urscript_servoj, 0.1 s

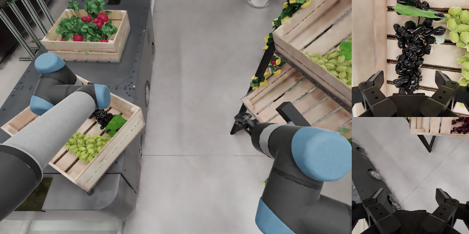R joints -203 -120 131 -135 -76 30, 433 -224 305, 59 1 -81, -60 -66 -45, 85. L joints -180 -64 92 -127 -94 116, 669 368 128, 16 -8 -98, -88 44 -18, 85. Camera 148 -9 800, 57 0 -82, 0 -100 0
servoj([-3.5399, -2.0980, 2.2881, -2.3542, -1.3323, 0.5197]) # right
rq_move(0) # right
servoj([-3.1343, -1.1205, 1.6077, -2.2191, -1.6476, 2.0316]) # left
rq_move(0) # left

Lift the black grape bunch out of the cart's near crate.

servoj([-3.5348, -2.0628, 2.3449, -2.5702, -1.2813, 0.5658]) # right
servoj([-3.1378, -1.1051, 1.6202, -2.2382, -1.6536, 2.0443]) # left
